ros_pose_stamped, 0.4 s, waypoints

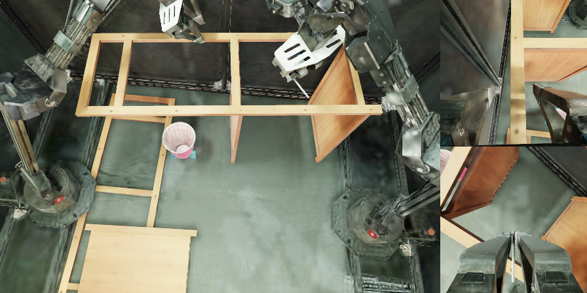R 229 -152 388, 11 16 -98, 64 -77 -5, 3. L 364 60 359, 6 -63 -78, -99 -10 0, 50. Camera -155 -27 890, 38 2 -93, 9 -100 1
right_pose: {position: {x: 0.2288, y: -0.1520, z: 0.3876}, orientation: {x: -0.937, y: -0.337, z: -0.078, w: 0.056}}
right_gripper: {position: 0.0034}
left_pose: {position: {x: 0.3639, y: 0.0595, z: 0.3585}, orientation: {x: 0.700, y: -0.631, z: 0.247, w: 0.225}}
left_gripper: {position: 0.0502}

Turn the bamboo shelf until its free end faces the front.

right_pose: {position: {x: 0.2072, y: -0.2522, z: 0.3935}, orientation: {x: -0.939, y: -0.342, z: -0.035, w: 0.026}}
right_gripper: {position: 0.0000}
left_pose: {position: {x: 0.3596, y: 0.0548, z: 0.3385}, orientation: {x: 0.697, y: -0.633, z: 0.247, w: 0.229}}
left_gripper: {position: 0.0506}
